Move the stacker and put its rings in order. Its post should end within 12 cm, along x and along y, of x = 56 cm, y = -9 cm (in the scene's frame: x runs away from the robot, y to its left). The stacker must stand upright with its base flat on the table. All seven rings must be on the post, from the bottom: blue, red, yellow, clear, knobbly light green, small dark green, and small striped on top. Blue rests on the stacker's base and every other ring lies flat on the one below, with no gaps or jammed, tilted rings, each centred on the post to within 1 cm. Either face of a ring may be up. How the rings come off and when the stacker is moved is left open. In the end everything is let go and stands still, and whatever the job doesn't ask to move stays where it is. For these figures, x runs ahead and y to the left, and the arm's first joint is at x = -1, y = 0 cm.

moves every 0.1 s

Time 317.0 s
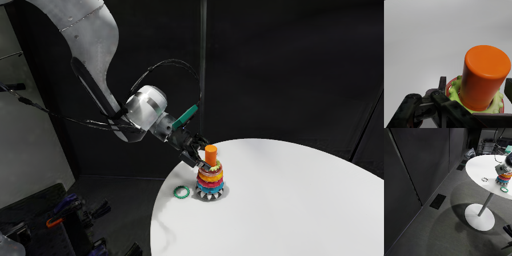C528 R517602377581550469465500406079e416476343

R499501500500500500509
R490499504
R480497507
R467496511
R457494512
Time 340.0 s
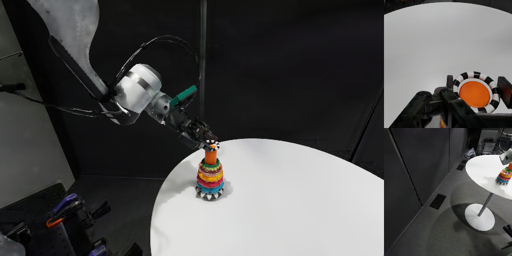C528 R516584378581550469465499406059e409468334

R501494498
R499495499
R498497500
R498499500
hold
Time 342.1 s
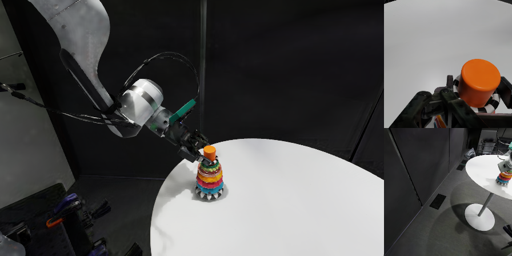C528 R515596376581550470466499406059e413472339

R506507505501500500520
R506507504500500500520
R504506503500500500511
R492502506
R480497509
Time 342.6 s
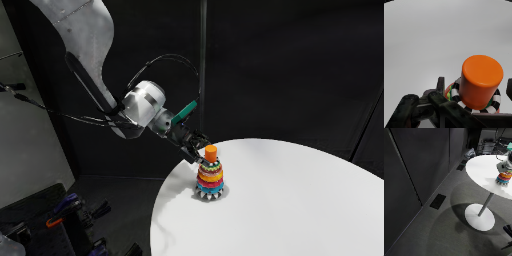C528 R516598378581550470466499406079e414474341

R466492513
R456488514
R460487506
R461482501499503499500
R465479496499504499500
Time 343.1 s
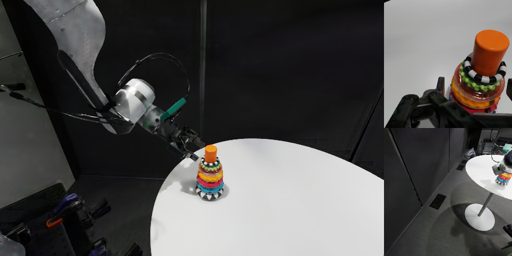C528 R507598385582551473469501405079e411473342

R467478494499504500500
R469479493499504500500
R472480492498503500500
R475481491497503500500
R477482490497503500500
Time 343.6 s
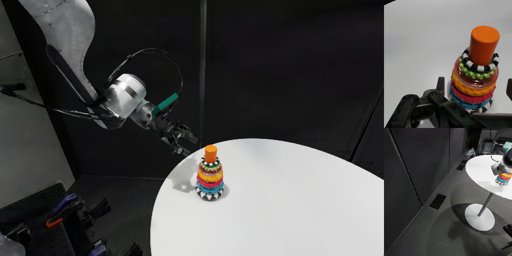C528 R499595388582551473467502406079e407470340

R479483489497502500500
R480484489497502500500
R480484489497502500500
R481484489497503501500
R483485489497503501500
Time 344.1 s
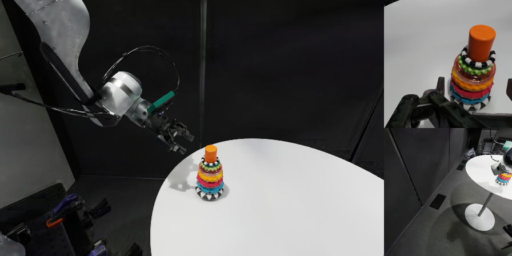C528 R496593389582551473467503406079e405469340

R485486488497502501500
R487487487496502500500
R488488486496502501500
R488489487496502501500
R488489487496502501500
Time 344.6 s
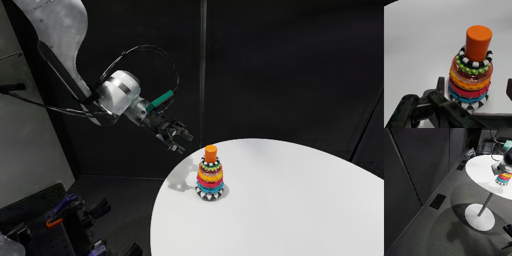C528 R495592388582550472466502406079e404469339

R490489490497501500500
R493492493
R496495496
R499499498
hold
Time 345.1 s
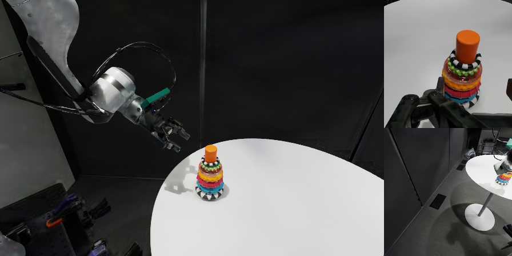C528 R492589386581550470466500406079e402467336

R502502501
R502502502
R502502502
R502502502
R502502502
R502502502
R502502502
R502502502
R502502502
R502502502
R502502502
R502502501
hold
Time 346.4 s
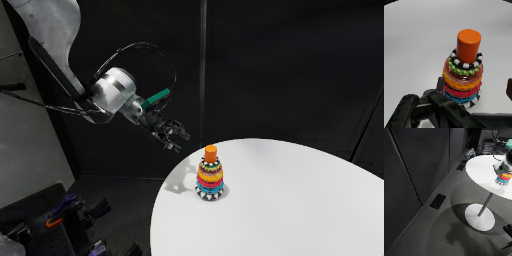C528 R493590386581550470466500406079e403467337

hold
hold
hold
hold
hold
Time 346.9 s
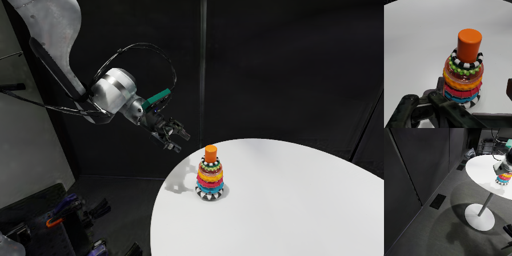C528 R493590386581550470466500406079e403467337

hold
hold
hold
hold
hold
